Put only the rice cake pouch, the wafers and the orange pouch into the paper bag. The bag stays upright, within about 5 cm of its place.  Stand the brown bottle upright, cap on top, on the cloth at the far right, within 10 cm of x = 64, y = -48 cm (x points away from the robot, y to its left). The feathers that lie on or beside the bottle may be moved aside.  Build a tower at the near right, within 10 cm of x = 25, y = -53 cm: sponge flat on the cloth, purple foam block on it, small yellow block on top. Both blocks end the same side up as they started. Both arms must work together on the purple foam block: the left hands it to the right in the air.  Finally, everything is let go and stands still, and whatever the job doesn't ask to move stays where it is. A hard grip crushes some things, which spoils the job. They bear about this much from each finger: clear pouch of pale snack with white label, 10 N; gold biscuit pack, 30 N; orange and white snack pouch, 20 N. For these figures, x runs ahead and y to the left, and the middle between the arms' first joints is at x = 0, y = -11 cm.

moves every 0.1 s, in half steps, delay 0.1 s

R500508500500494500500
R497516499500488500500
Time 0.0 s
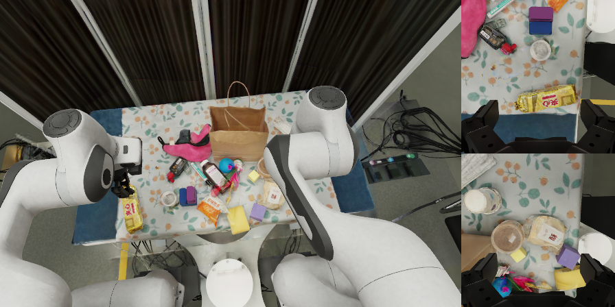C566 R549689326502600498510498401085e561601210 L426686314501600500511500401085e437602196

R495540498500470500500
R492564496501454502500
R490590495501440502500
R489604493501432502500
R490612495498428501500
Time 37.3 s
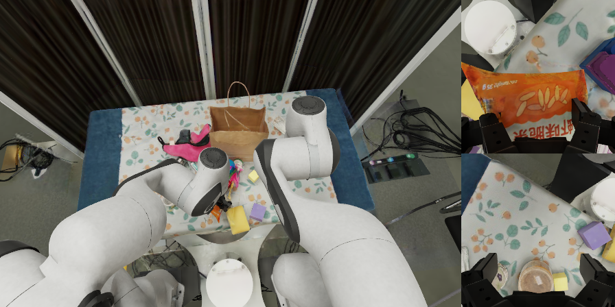C566 R551702321511599487420501440085e549599216 L483734305493599488424503565061e436594240

L480486486504498505500
L486484490
L492482496
L497486499
L499492503
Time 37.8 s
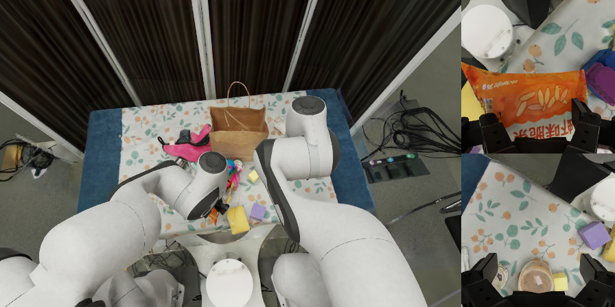C566 R551702321511599487420501440085e549599216 L481733302490599489424500564061e434594238

hold
L501504502
L501506502
L501506502
L501506504
L501506504
L503506503
L503506503
L503506503
L503506503
L503504503
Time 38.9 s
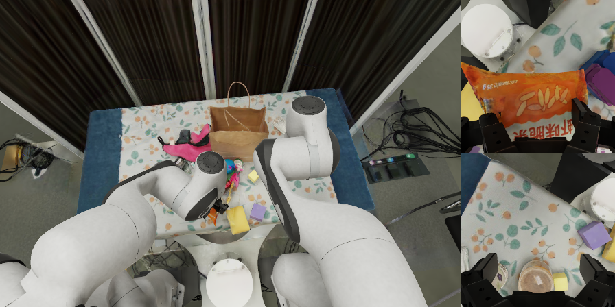C566 R551702321511599487420501440085e549599216 L480732302491599489423500564061e432594236

L504504505
L506500504
L506498506
L506498506
L506498504
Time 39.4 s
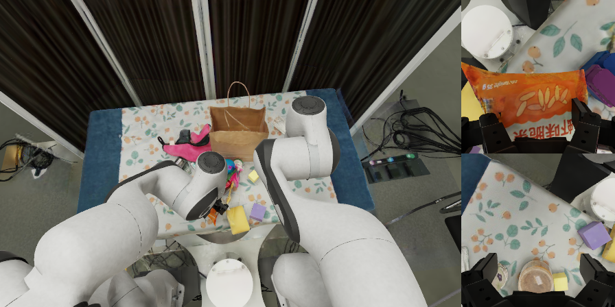C566 R551702321511599487420501440085e549599216 L480733302490599489423500564061e433594237

hold
hold
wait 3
L503490508502494499500
L509480518502490499500
L522452543506478500500
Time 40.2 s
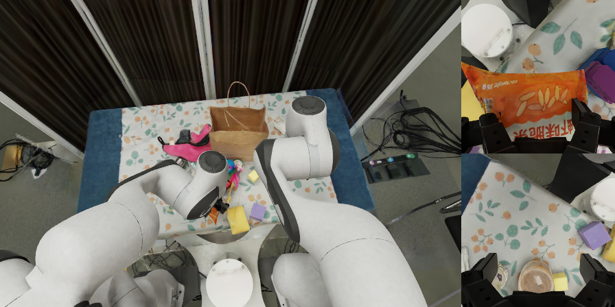C566 R551702321511599487420501440085e549599216 L481732303491599489423500564061e433594237

L532428565506468500500
L541404585507458502500
L547388596510452503500
L549384602510448503500
L549386602508448504500
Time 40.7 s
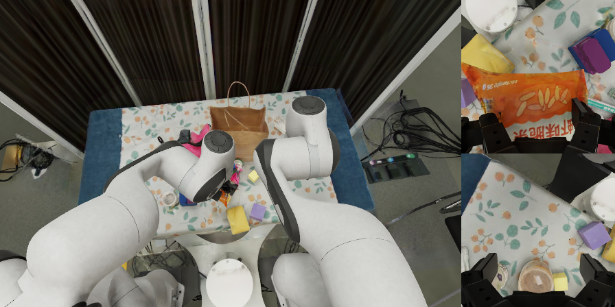C566 R551702321511599487420501440085e549599216 L488718317493600494412497547061e434594238

L548392604506450504500
L547398609506454504500
L543406616504458505500
L541412621503462503500
L537418629501466504500
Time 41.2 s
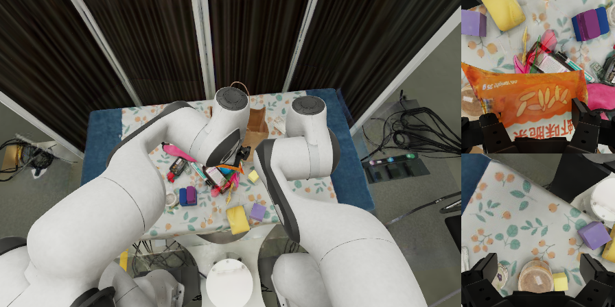C566 R551702321511599487420501440085e549599216 L497698337493600500402494521061e439595243

L534422637501470504500
L532426639499474503500
L531428640499478503500
L526440616496482501500
L523452589496484499500
